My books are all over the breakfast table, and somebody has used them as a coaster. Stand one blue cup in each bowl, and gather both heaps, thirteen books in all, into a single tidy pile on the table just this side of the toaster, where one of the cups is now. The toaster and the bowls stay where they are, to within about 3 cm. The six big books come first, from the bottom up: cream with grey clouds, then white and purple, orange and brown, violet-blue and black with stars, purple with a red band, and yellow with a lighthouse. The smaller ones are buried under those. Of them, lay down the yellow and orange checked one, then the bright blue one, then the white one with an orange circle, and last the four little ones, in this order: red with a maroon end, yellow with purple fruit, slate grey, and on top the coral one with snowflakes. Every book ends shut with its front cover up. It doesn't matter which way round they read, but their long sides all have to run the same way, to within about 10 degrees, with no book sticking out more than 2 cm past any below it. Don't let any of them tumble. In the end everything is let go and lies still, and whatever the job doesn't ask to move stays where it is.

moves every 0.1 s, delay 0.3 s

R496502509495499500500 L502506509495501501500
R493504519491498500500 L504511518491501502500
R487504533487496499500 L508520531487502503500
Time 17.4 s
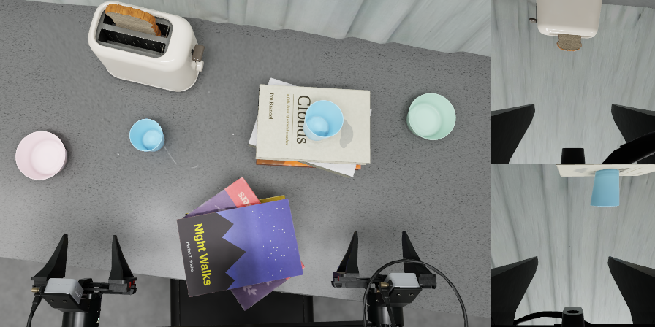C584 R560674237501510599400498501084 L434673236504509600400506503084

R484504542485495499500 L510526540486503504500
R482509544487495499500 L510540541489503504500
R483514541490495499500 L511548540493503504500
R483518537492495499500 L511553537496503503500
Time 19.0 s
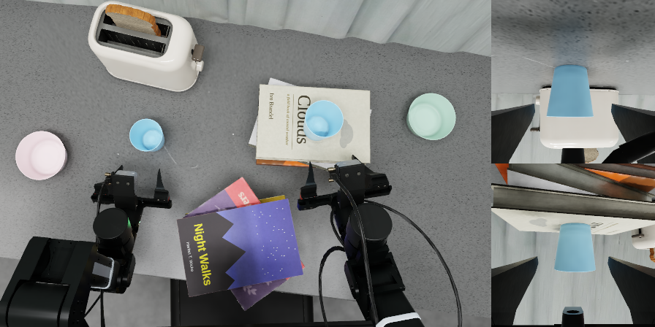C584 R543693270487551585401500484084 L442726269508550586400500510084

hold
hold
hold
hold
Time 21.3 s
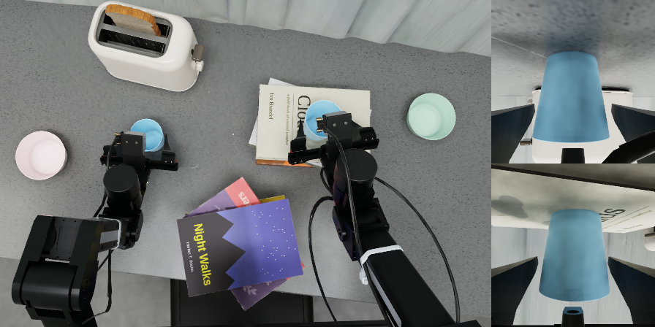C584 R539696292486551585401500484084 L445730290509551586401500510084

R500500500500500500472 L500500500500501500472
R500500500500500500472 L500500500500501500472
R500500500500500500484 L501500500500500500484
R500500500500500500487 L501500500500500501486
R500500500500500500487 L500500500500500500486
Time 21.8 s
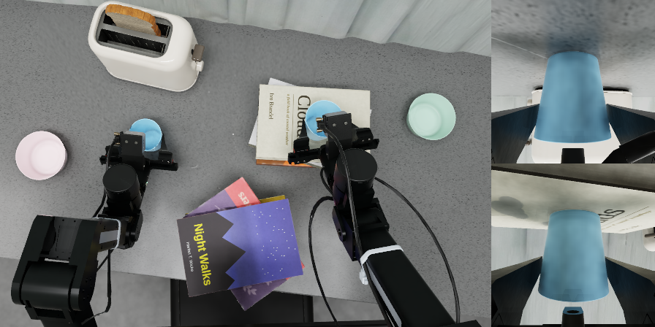C584 R539696292486551585401500484071 L445730290509551586401500511071

R500500500500500500487 L500500500499500500486
R500496500 L500489500
R500491500 L499479500
R501482500 L499461501
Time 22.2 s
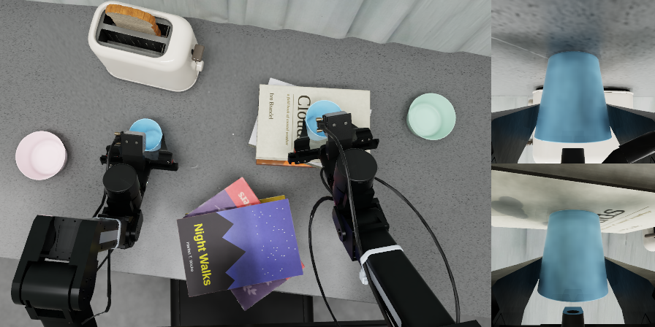C584 R539696292486551585401500484071 L445730290509551586401500511071

R501475501 L499450501
R518479503500504500490 L484452498501496500490
R537486505500508500490 L468461494500492500490
R558498507500512500490 L451481491499488500490
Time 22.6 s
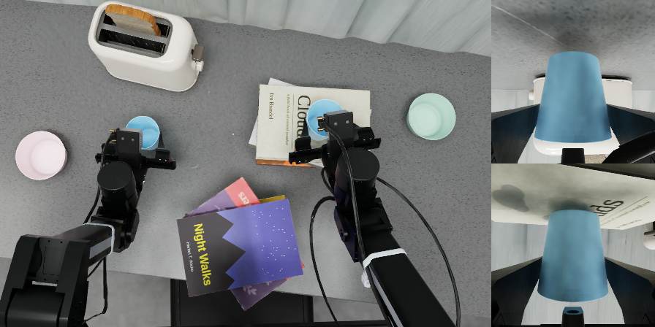C584 R539691292486552584401500484071 L445717290509551585401500511071

R566503509500514500490 L442492491499486500490
R569506511500514500490 L440499490499485500490
R569506511501514500490 L440497492501485500490
R569507511502514500490 L440495493502485500490
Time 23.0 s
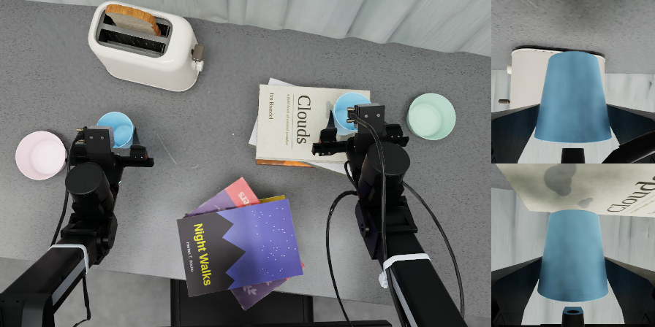C584 R558689295498553585400500498071 L429708287497552585400500497071

R569506511502514500490 L440494493502485500490
R569505511502514500490 L441495493502485499490
R569505511502514500490 L441495493502485499490
R563514510501514500490 L445501494502487499490
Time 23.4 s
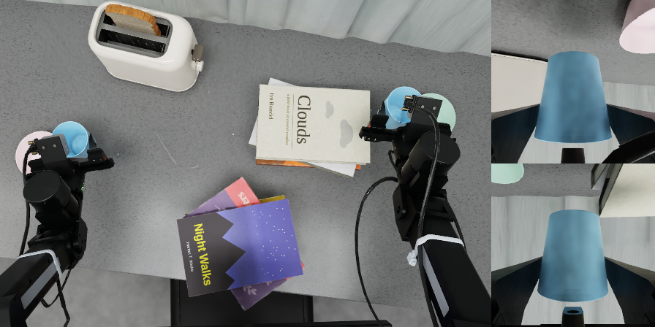C584 R585693299515553583402500518071 L405709283479553582403499477071

R558522509501513500490 L451507494502488500490
R536536505501508500490 L471516498502493500490
R518543502501504499490 L487521501502497500490
R505547502 L497523504
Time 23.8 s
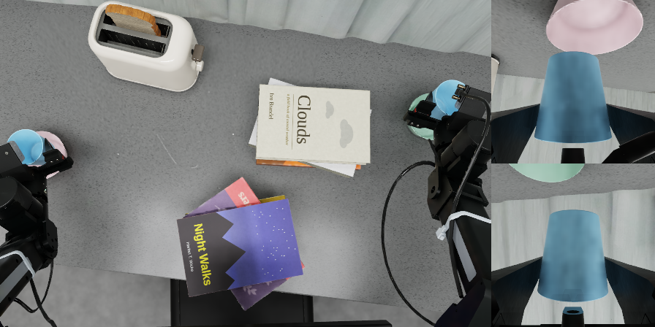C584 R609699303529553580406500534071 L384711278465553577409499459071

R501547501 L497523504503500500490
R501541501 L498519504504500501490
R502535500 L499516504503500501490
R502524501 L499511505503500501490
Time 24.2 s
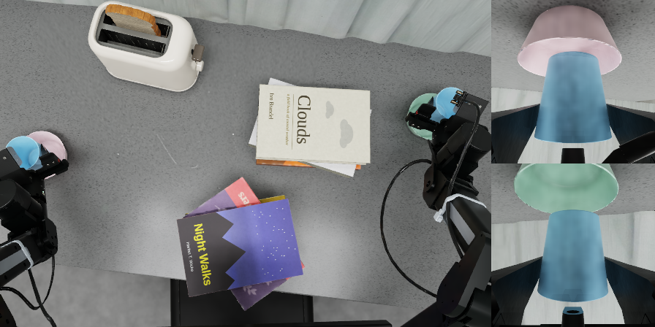C584 R613718304531553578407500537071 L381722278463554576410499457071

R502515502 L499509504503500501490
R502505502 L499504503
R502500501 L499499503
L500499502
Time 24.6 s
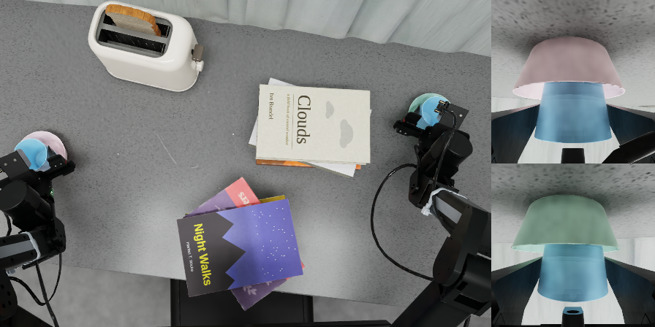C584 R613729303531553579407500537071 L381729278463553576410499457071

hold
hold
R501500500501501500515 L500499501501500499514
R501500500500501500515 L500499501501500499514
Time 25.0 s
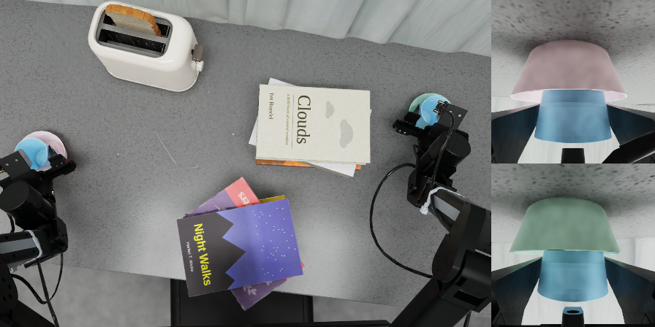C584 R613729304532552579407500537071 L380729279463551577410499457071

R501501500500501500511 L500499501501500500511
hold
hold
hold
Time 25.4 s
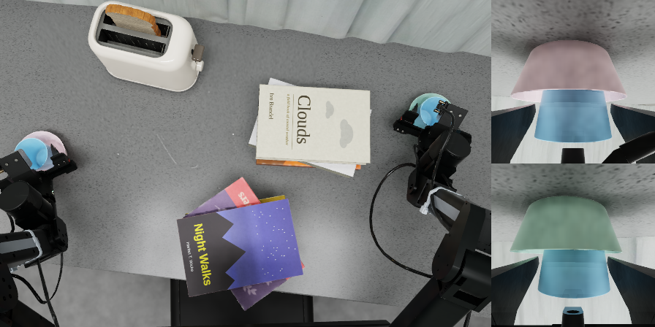C584 R614729304533552579407501538083 L380729279463551577410500456084

hold
R498491495 L502490495
R496481491 L504481491
R490471478 L510471479
R486467468 L514469468
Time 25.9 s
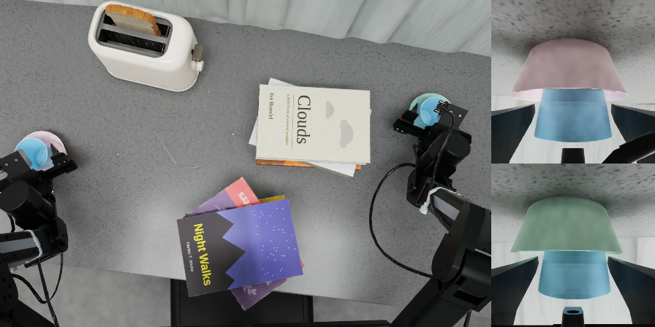C584 R613729303533552579407500538083 L381728278463551577410500457084

R486475468 L514477468
R489482475 L511485474
R494491486 L507494485
R498495495 L502497494
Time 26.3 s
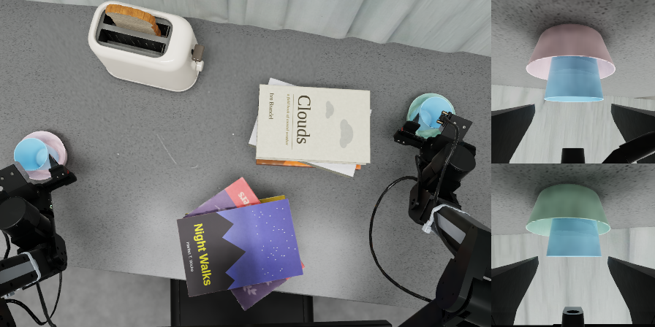C584 R609718293533552579408500538083 L385717269462550578410500457084

R500497500
R500497500
R500497500
R500498500
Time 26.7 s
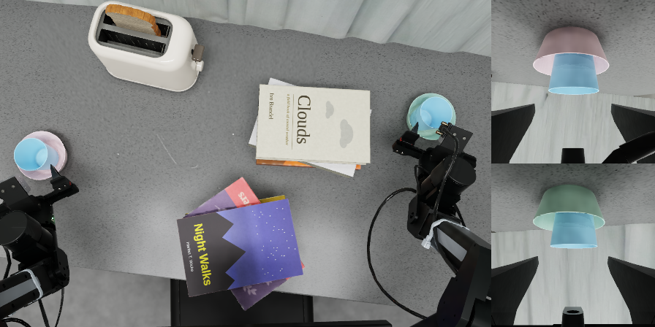C584 R608717290533552579408500538083 L387715265462550578410500457084

hold
hold
hold
R497496500499496501500 L510497503499504500460
R495493500499491501500 L520493505498508499460
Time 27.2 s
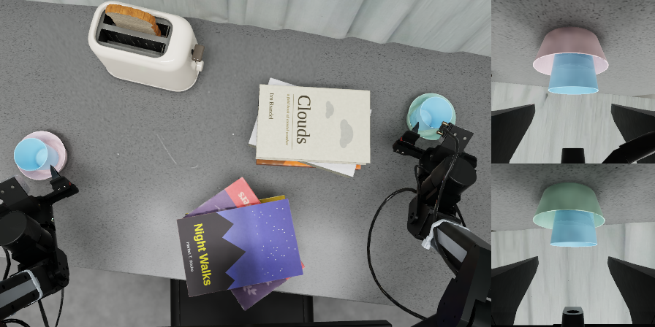C584 R608716290533552579408500538083 L387715265463551578410500457084

R489487501497483502500 L539488510498516499460
R484484501496478502500 L552485511497521499460
R479479502495472502500 L564482514495526499462
R477479501494469502500 L569481515494528499478
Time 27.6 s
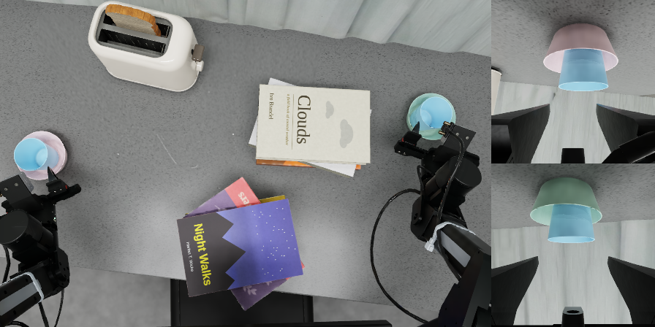C584 R606713290525553581405499530083 L394712267470552580406500465039

R475484500493467501500 L573485515494530500500
R473489498493466501500 L575491514494531500500
R472496497493465501500 L576497514494531501500
R473500497493465500500 L576499515495531501500
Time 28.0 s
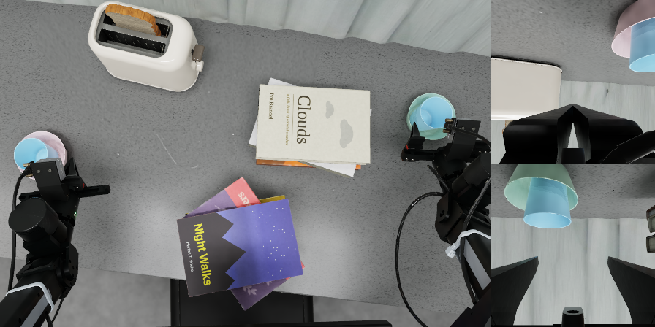C584 R600704291495558582400498496083 L419704274500556583400500500000

R473505495492465500500 L576502515495532502500
R472505494493465500500 L575503514495532503500
R472504494493465499500 L575503513495532503500
R471503493494465499500 L575504512495532503500
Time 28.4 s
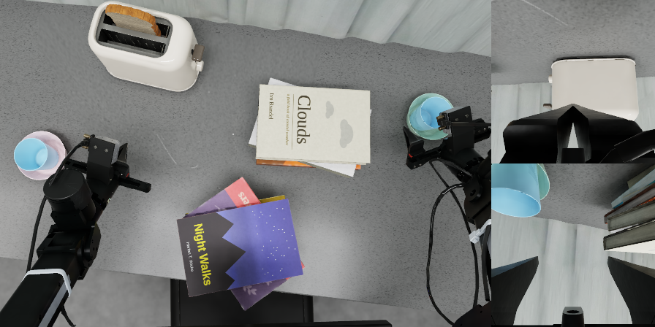C584 R592702292465564568410497456083 L448703281532561573408500540000

R471502492494465499500 L575504512495532504500
R471502492494465500500 L574504511496532504500
R474501491495468500500 L569505509496530504500
R476501490495471499500 L562506507496528504500
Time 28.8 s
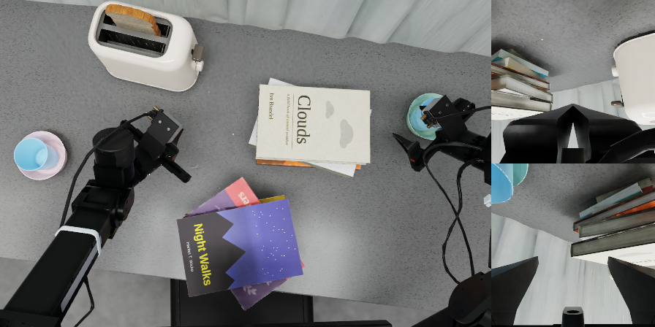C584 R584703292444570544436497423083 L476703289555565552431500573000

R482501490495478499500 L546506503496521503500
R486501491496483500500 L533506500497516502500
R492501492497491501500 L516505498497508501500
R495501493497496502500 L506505497498504501500
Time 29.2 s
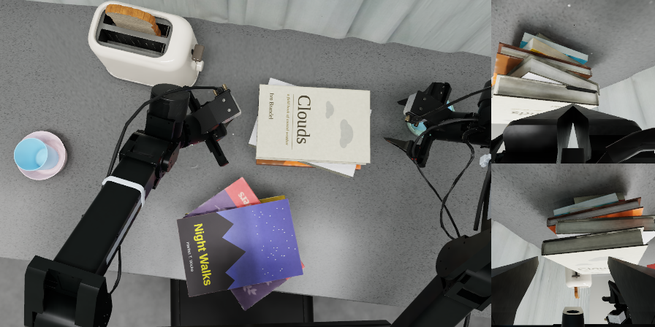C584 R577703292436574519467496406083 L500703294566569529460499592000

R497500495498499502500 L502503498
R497500496498500503500 L502503499
R497500496498500503500 L502503499
R497500497498500503500 L502503499
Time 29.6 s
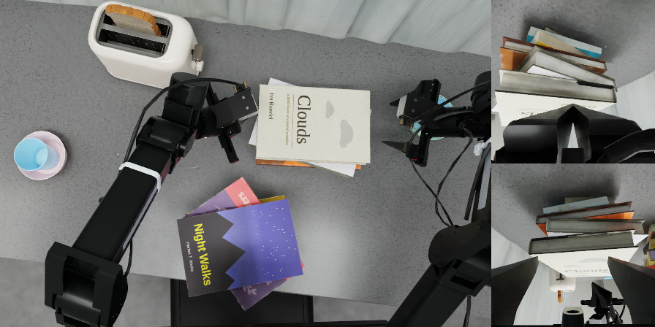C584 R576703291435575514474495404083 L503704294567570524466500594000

R497500498 L502502499
R498499499
hold
hold
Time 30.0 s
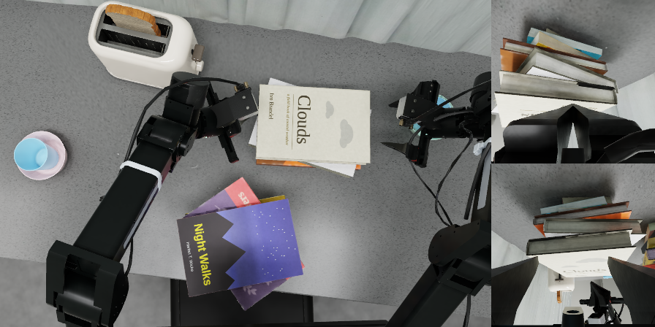C584 R575704290434574512474493404083 L503704294567571523467501594000

hold
hold
hold
hold
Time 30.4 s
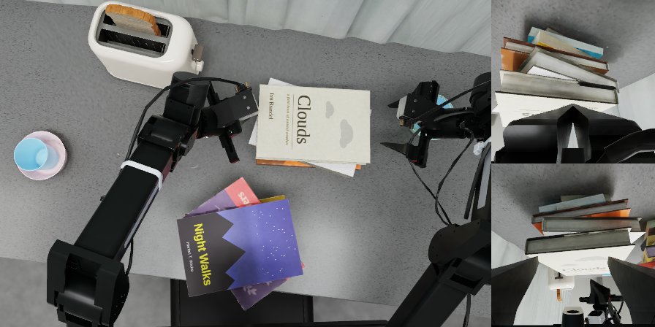C584 R575703290433573512474493404083 L504704294567570523467501594000

R499511500 L502509500
R499521501501500499500 L503518500
R495525501 L507524499
R491522502 L509523499
R488511502501500501500 L512512497501501498500
R486500502501500502500 L513503496501502497500
R485494500501500503500 L513498497500504497500
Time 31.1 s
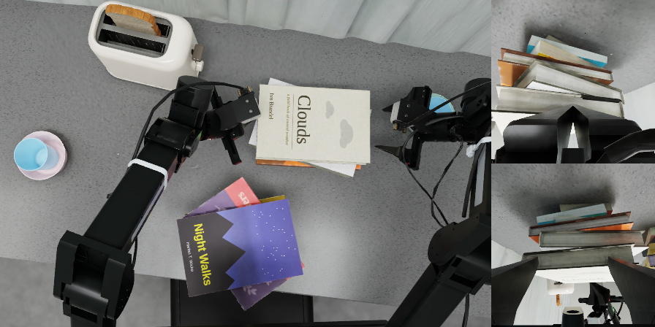C584 R573712289433573512474492404083 L506712293568570521468502595000

R484493498501499504500 L516496496499508497500
R480493493501499505500 L517496500498514496500
R476493488502500506500 L518496504498518495500
R471489492502499508500 L526490495498518491500
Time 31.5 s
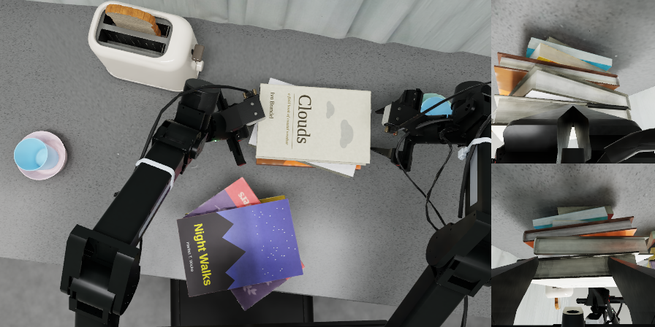C584 R572713288433573513475494403083 L508713294568571521470501595000

R467485499503499511500 L532485484497516489500
R464481504503498514500 L540480474497516486500
R458477507504497516500 L548474467496517483500
R454468508505497519500 L553462464497518480500
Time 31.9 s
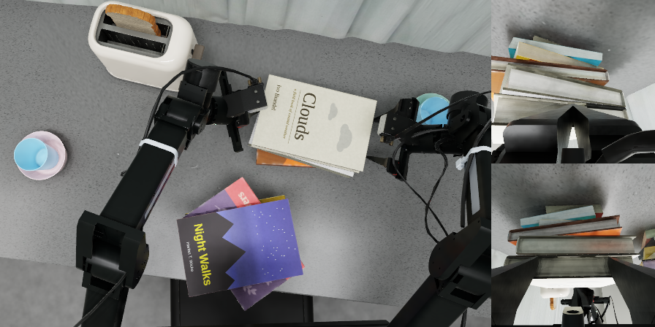C584 R569713284433573513475493404083 L509714300569571514481500598000

R451459508505497521500 L557451462498519477500
R451438506505498521500 L555432459498519477500
R452420504505498521500 L553413457498519478500
R434419505506496519500 L534410457498518479500
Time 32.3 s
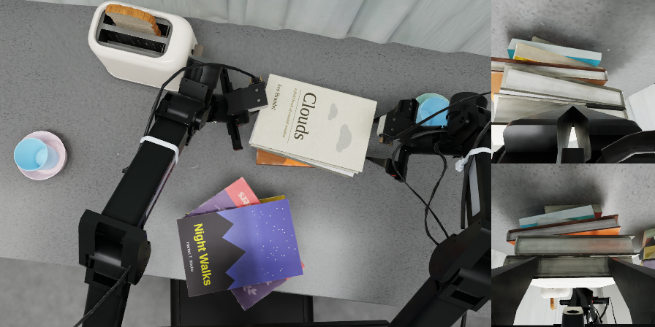C584 R569712284433573513474493404083 L509713300569571513482500598000

R416429505507494518500 L515419457498517480500
R393450506505492517500 L492445459496516481500
R382464505505490517500 L481464461494514482500
R380470504506489516500 L479472462494513481500
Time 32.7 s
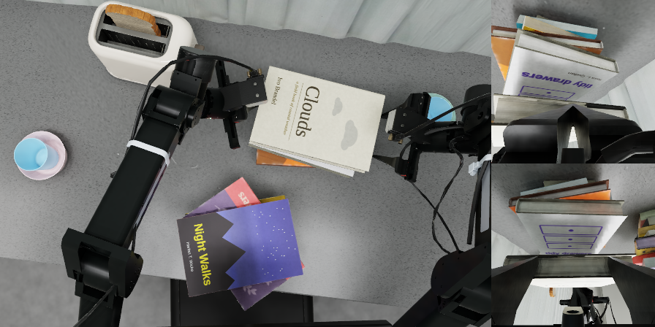C584 R563695283434574513475495403083 L503695298568571515481497598000

R381470502506488516500 L481470464495513480500
R382468501508487516500 L483466468496512479500
R381468499509487516500 L484466471496510478500
R381468496509486515500 L485467473496508478500
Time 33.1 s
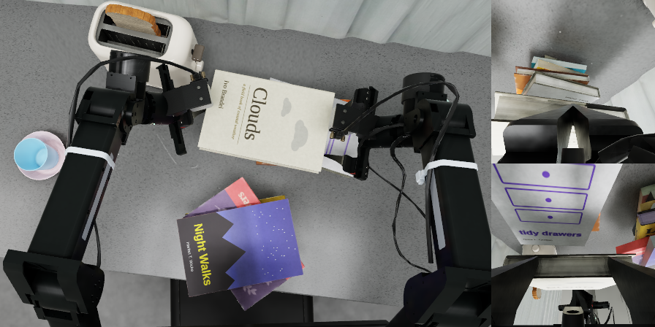C584 R535693283437578508481494402083 L474696295562577515478499597000

R380467495508486515500 L485468476497506478500
R378466494507485516500 L485469479497505478500
R377467492506485517500 L484469482498504479500
R378472491506485518500 L487479486498504480500
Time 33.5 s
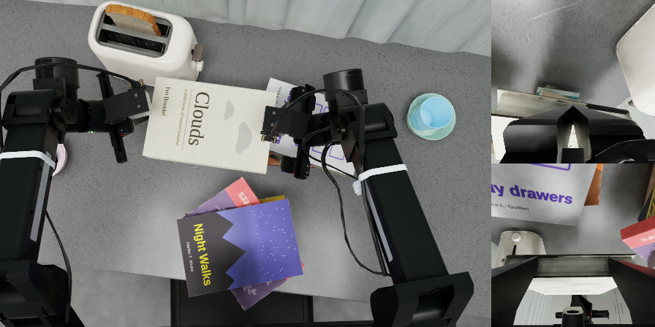C584 R508693282443582506488498401083 L446696290558580515475500597000

R379476489505485519500 L490490489497503480500
R397491493505485520500 L511508495497504479500
R415503495506486522500 L530520499498504478500
R432511498506487522500 L550527503498505477500
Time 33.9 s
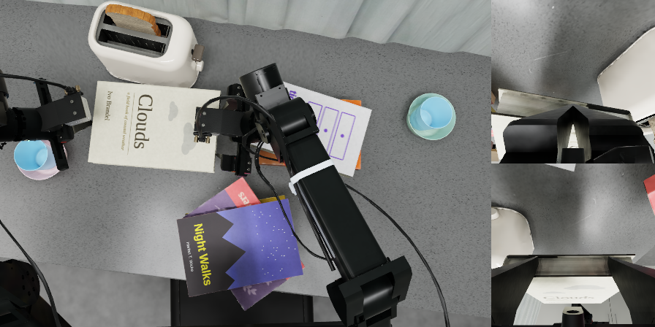C584 R482696284447585504493500400083 L420696288554582518472498596000

R437511500508487523500 L556526505499504476500
R438510499508487524500 L558526504499504476500
R439509500507487524500 L560526504498504476500
R440509501507487524500 L562526504498505476500
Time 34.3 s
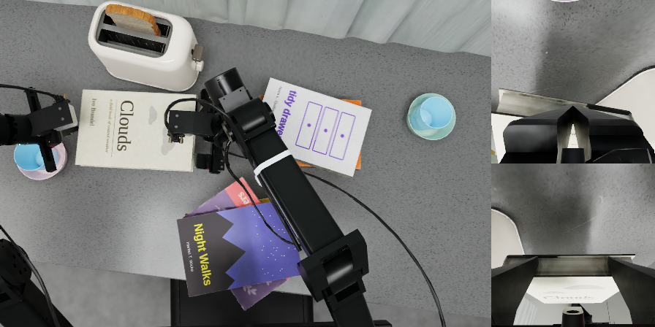C584 R475712286449586502495499400083 L413715289552584517471499596000

R441508500507487524500 L563526503498505476500
R444497499507488522500 L559514501498504477500
R447487497506489521500 L555503499497504479500
R452480497505491518500 L550493498498503481500
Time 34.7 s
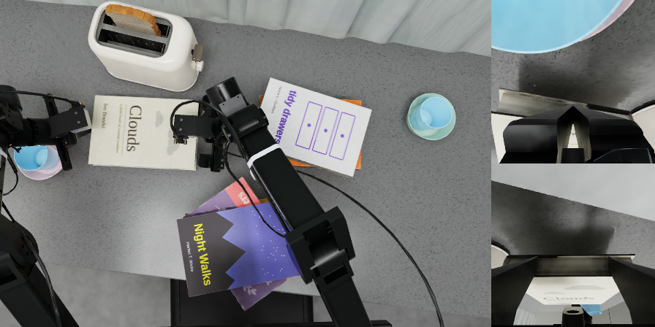C584 R475732288449586501494498400083 L413734291553583516471500596000

R457480497505492516500 L545491496498503483500
R463484495503493514500 L539493494497503485500
R469488496503494512500 L534497494496503488500
R480492497502496508500 L523498495497502491500
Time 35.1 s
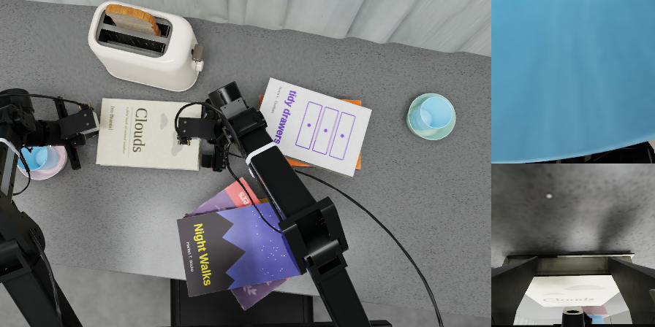C584 R476739288450587501494498400083 L413739292553583516471500596000

R491497499501498505500 L512500497499501495500
R501501500501499502500 L502501498499500497500
R511504500500500500500 L492501499499499499500
R514496502 L489495498
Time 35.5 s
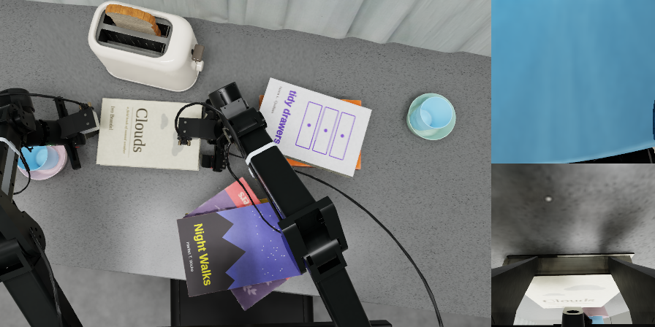C584 R476739288450586501494498400083 L413740292553583515471501596000

R513486505 L488488498
R507487505 L493491497
R501492503 L498497495
R499498501 L502501495
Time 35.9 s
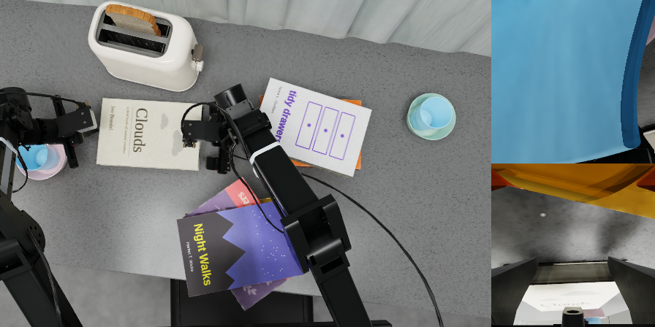C584 R480739287450586499494496400083 L410738293553583516471500596000

R499498501 L502501496
R499497502 L502501496
R499497502 L501501496
R499497503 L501501496
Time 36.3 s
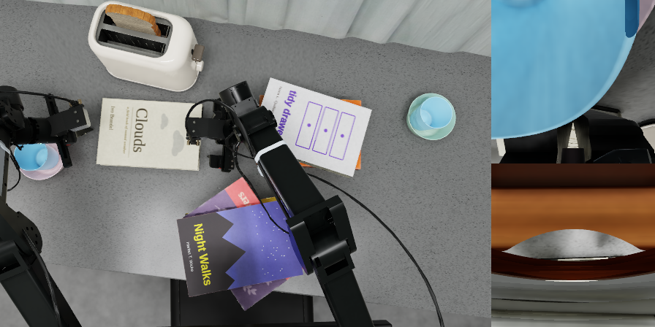C584 R480738288450586500494496400083 L409737293553583516471500596000

R499499503 L500501497
hold
hold
hold
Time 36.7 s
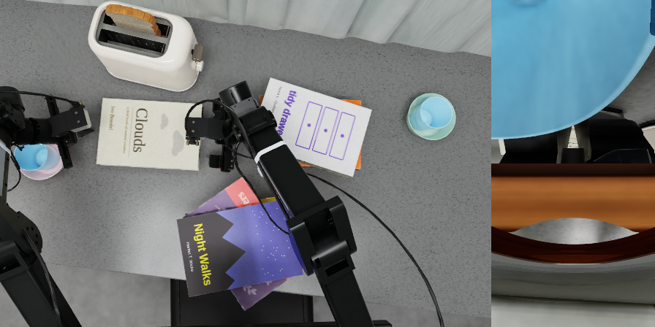C584 R480737288449586500495497400083 L410737292554583515471502596000

R500489499 L499489499
R500478498 L499479498
R500457495 L500458496
R501446492 L500442495
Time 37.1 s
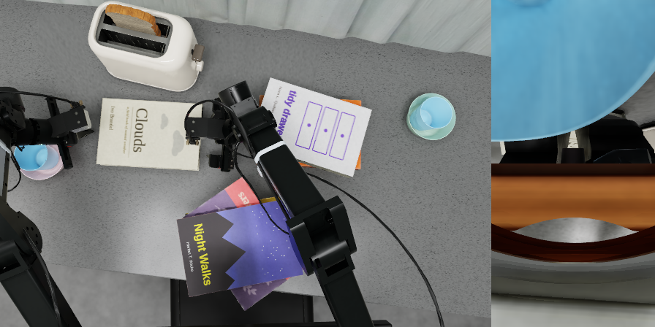C584 R480737288450586501494498400083 L410737292554583514471503596000

R520445489499502501500 L519439495502501499500
R538450488498504502500 L538445497501502498500
R560470491498505505500 L562466503501503496500
R571487493499506506500 L576483507501503494500
